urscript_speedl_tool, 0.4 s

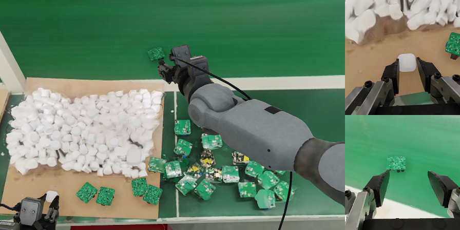R -3 1001 711, -27 56 79, 95 0 32, 59. L -290 1049 338, 10 64 76, 99 0 -13, 25. Camera 1064, 0 88 47, 100 0 0

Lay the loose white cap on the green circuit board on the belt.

speedl(in_tool([0.026, 0.102, -0.151, -0.01, 0.03, 0.00]), a=5) # right
rq_move(104) # right
speedl(in_tool([0.060, 0.000, -0.051, 0.00, 0.00, 0.00]), a=5) # left
rq_move(255) # left
